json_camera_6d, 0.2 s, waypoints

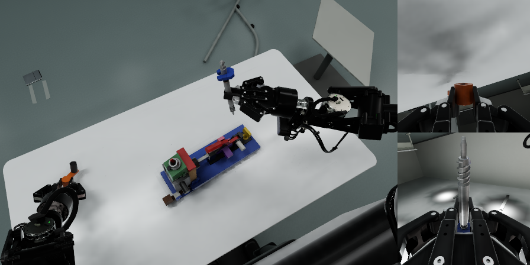R 76 -98 667, -99 -16 -1, -13 83 -55, 15. L -411 154 823, -24 -32 92, -97 0 -25, 27. Camera 847, 0 -45 -89
{"right": {"position": [0.076, -0.098, 0.667], "rotation": [-0.099, 0.539, 0.837, -0.131, 0.826, -0.548], "gripper": 0.015}, "left": {"position": [-0.411, 0.154, 0.823], "rotation": [-0.081, 0.949, 0.305, -0.967, -0.001, -0.254], "gripper": 0.027}}

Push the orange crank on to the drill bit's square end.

{"right": {"position": [0.077, -0.098, 0.667], "rotation": [-0.101, 0.539, 0.836, -0.131, 0.826, -0.548], "gripper": 0.000}, "left": {"position": [-0.409, 0.150, 0.810], "rotation": [-0.083, 0.948, 0.307, -0.967, -0.003, -0.254], "gripper": 0.000}}
